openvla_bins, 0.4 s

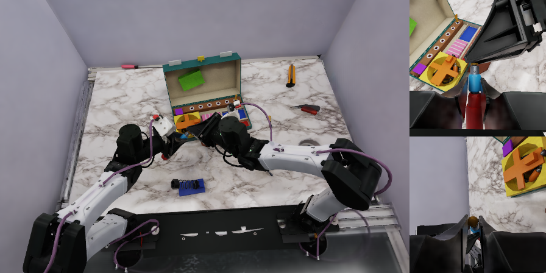R -38 -25 830, -64 -47 62, 45 42 79, 17. L -78 5 830, 80 -41 44, 59 70 -41, 19. Camera 890, -2 -48 -88

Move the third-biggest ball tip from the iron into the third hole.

135 120 128 128 128 129 0 128 128 129 128 128 128 0
